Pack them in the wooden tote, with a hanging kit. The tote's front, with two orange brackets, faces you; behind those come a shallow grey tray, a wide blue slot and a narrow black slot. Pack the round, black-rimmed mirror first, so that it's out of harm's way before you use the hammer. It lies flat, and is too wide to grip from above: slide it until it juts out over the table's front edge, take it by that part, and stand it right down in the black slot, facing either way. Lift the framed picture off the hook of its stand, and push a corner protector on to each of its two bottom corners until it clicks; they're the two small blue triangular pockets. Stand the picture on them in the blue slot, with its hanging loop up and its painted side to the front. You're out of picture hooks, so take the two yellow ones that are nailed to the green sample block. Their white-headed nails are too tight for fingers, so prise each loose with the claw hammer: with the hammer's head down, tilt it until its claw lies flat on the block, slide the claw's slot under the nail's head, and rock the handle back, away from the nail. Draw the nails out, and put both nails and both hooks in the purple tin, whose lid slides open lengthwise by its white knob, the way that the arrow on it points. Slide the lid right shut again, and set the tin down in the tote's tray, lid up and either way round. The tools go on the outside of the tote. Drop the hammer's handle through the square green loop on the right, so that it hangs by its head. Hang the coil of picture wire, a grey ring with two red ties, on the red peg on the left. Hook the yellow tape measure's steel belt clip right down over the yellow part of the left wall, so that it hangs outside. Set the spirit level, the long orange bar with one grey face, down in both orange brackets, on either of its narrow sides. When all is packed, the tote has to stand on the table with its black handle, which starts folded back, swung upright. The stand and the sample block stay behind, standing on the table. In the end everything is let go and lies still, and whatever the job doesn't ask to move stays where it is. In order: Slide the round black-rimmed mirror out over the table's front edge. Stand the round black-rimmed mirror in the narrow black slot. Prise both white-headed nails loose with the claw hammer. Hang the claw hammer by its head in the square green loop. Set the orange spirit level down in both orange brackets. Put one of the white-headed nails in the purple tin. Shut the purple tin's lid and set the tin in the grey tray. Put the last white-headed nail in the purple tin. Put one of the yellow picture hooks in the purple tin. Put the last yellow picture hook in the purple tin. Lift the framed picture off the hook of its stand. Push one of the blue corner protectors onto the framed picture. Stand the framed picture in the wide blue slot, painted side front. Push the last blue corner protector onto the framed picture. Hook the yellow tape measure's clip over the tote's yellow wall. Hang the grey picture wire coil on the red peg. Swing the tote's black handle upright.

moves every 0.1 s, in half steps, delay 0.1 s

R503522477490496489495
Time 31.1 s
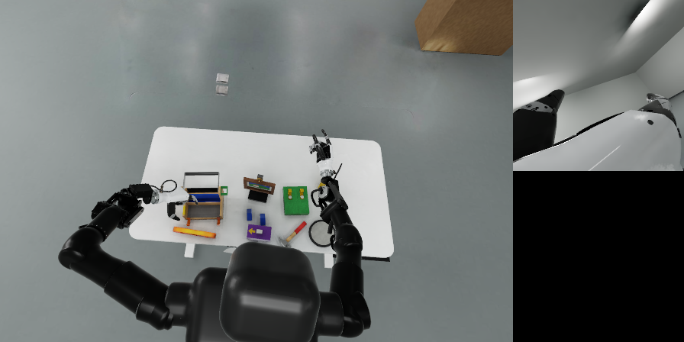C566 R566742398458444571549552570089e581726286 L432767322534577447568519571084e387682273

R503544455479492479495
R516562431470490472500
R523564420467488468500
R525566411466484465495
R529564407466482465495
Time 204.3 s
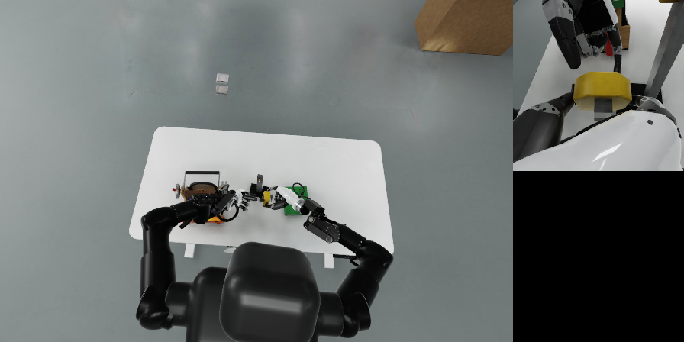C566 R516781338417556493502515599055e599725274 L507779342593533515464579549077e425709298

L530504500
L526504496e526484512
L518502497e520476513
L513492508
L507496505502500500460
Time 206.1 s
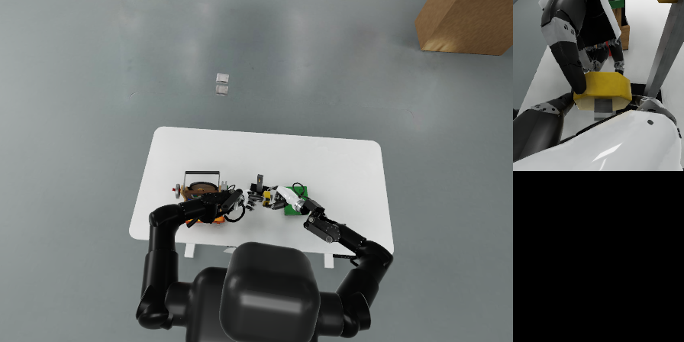C566 R516781338417556493502515599055e599725274 L513780342594532516465581547061e431708300

hold
L504500499500502498500
L508502499499502496500
L508502499499502496460
L506500499500500498460e505492503
L504500497500500498460e505492503
R496498499 L504498499500502500460
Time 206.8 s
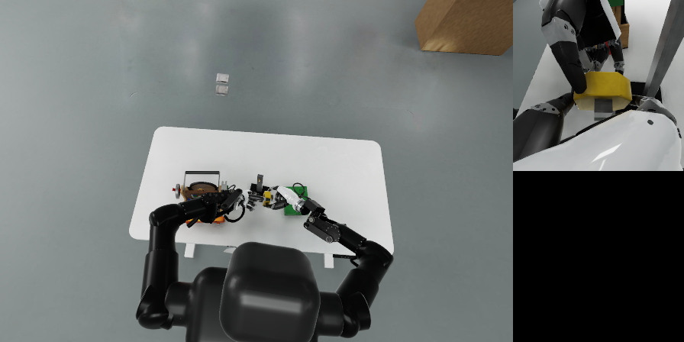C566 R516782338418556493503516599055e599725274 L513780342594530515466581547061e431708300

R496498499 L504498499500502500460
L504498499
L504500497
hold
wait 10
R498498498500500500522
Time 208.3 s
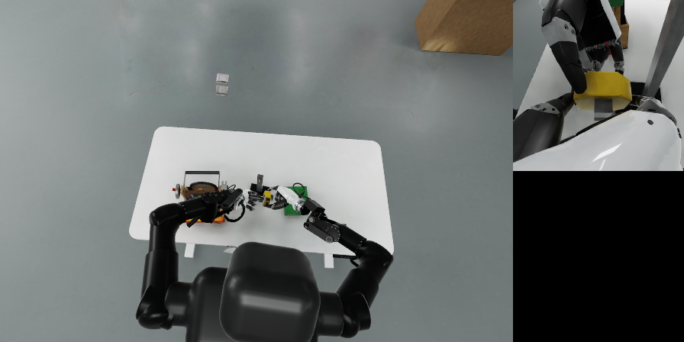C566 R516782338418556494503515599055e599725274 L513780343594531515466581547061e431707301

R498498498500500500522
R498498498500498500518
R507504503500500498505
R507504503 L496500503
R504502501 L496500503
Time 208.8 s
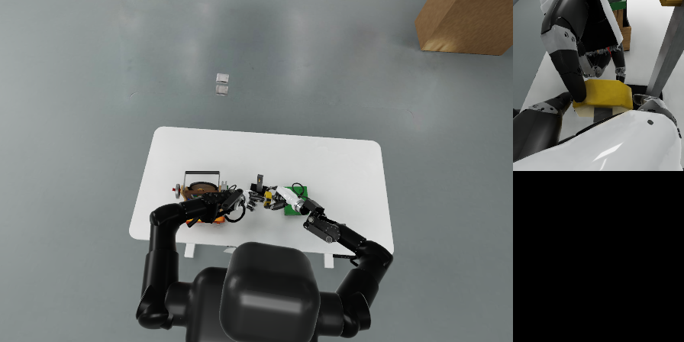C566 R515781338417556493501515599067e599725274 L514780342594530514467581548061e432707301

R504502501
hold
hold
R522488501
R545474501
R563460505504494487500 L476496473494504499490
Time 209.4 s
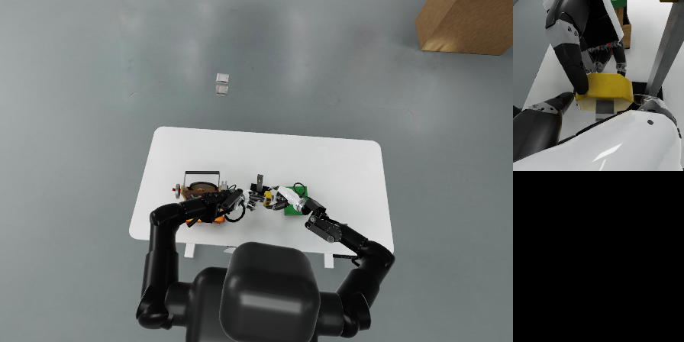C566 R518780338418556492501516599067e601723273 L514780342594530514467581548061e430706300

R573458503506488473500 L454490446488510500490
R589450501507484465496 L424476438486510502490e427438497
R600450493506482461500 L407462443488508500490e418420490
R608450490506482461494 L398442467498506498490
R605452486507482463494 L391448472498502498490
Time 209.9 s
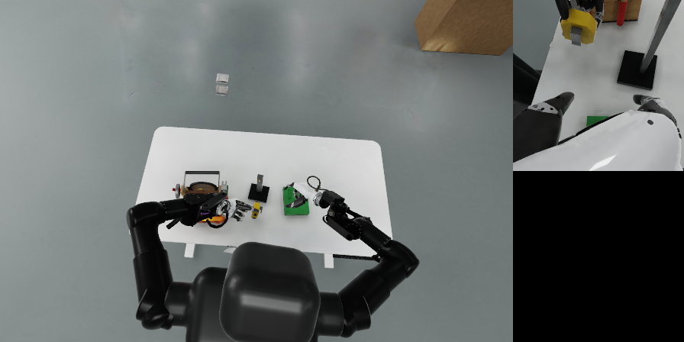C566 R541768335440578483490514599066e611706269 L496773327595530502471586542061e414694297

R605454484507484465492 L383458475
R605456482507484465494 L380462481500500498490e418434439
R606458480507484465492 L375468490504498497490e427438432
R606458478507484465494 L379466502507496495490
R606460478505484465495 L375482504507494495490
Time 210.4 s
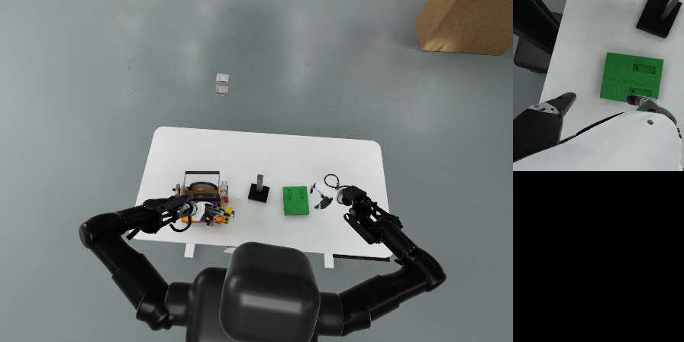C566 R568758330472594481478513597053e617692260 L467764321596528501474587542061e395681283

R604458479505484467500 L372494507508492497490
R602458479505484467500 L371510513508490497490
R602460477505484465500 L373518517509490495490
R588464481504486469500 L378534520512488496490
R576466483504488475500 L382546522512488496490
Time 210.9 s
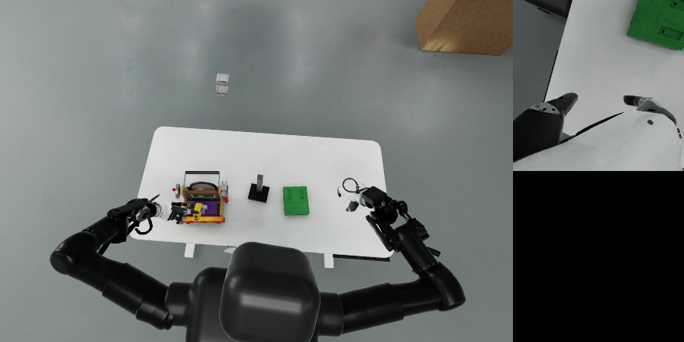C566 R591749325503598482469518593051e620684251 L439765325597523507476584548061e386679271

R543480492502494488500 L392562524511488494490
R514494496 L403574527513488494490
L436584518515488494490
L463590510517488491490
L491560495507494493490
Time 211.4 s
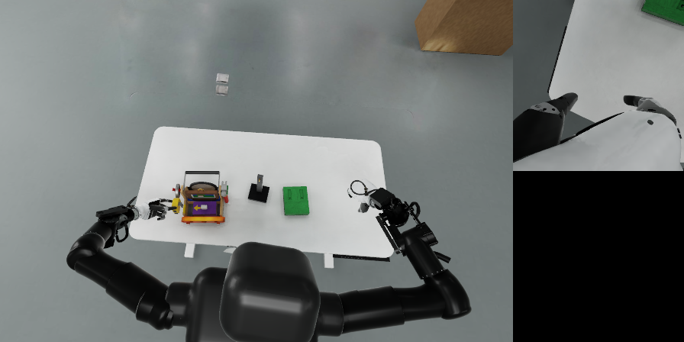C566 R599746323511598484467519592051e620681247 L415780333596515522475577559061e387691273

L504530489
L504504497
hold
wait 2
L506504499502500498490
L512508500504500497490
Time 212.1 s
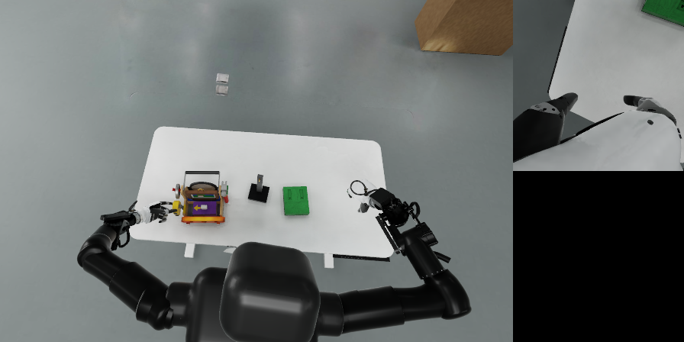C566 R599746323511598484467519592051e620681247 L415785332596512524475576560061e388698274

L514510500505502495490
L514510500505502495490
L510508499
L506504499
L504508499
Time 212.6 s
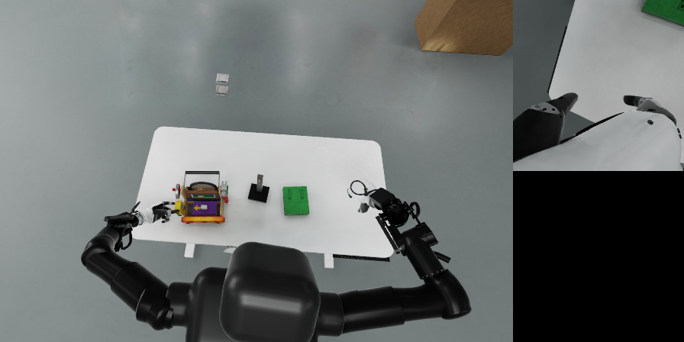C566 R599746323511598484467519592051e620681246 L417787332597509524478575562061e389701274

L504514499
L504518499
L504518499
L504520499
L502520500
